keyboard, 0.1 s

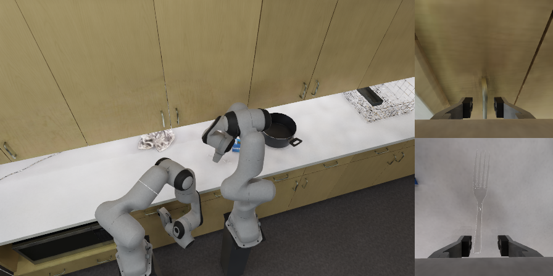R 64 1495 1124, -29 96 -3, -31 -12 -94, 37. L -295 1653 802, -70 6 71, 2 100 -7, 31. Camera 1541, 0 76 65, 100 0 0

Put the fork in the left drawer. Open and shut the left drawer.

R> f4 z2 L> a1 w1 x1
